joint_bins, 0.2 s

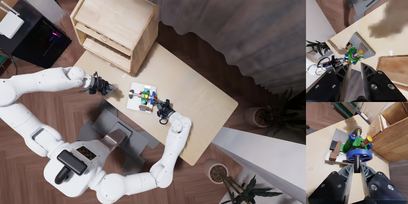R joints 134 44 -136 -73 6 -27 70, 492 -147 122, 9 74 -67, 79 35 49, 17. L joints -56 -46 85 -116 46 -16 21, 394 137 215, 24 -63 -74, 41 76 -51, 21. Camera 429 -148 1280, 4 3 -100, 58 -81 0

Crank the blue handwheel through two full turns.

141 142 126 146 126 127 134 0 128 128 128 128 128 128 128 64
